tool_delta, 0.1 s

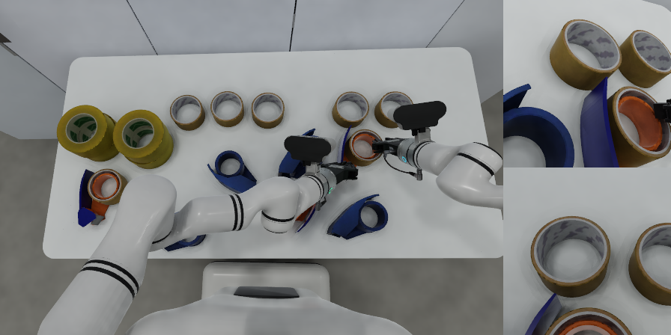R 304 790 262, -5 90 44, 99 0 11, 16. L 204 780 198, 55 73 41, 84 -48 -26, 0. Camera 849, -4 97 24, 100 4 0

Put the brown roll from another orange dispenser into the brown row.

R497502505500500500484 L496499502500500500500
